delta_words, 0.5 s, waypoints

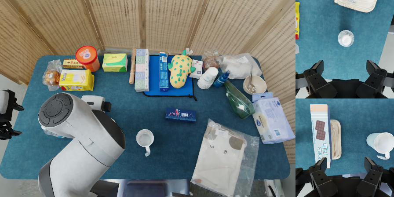R -163 608 96, 2 100 2, 100 -2 -9, 74. L -478 581 138, 0 100 0, 17 0 -99, 85. Camera 845, 0 93 37, 100 0 0

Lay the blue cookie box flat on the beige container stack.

R right 2 down 2 near 6 tipnear 2 ccw 1 tipleft 2 open 1 L right 0 tipaway 0 close 1
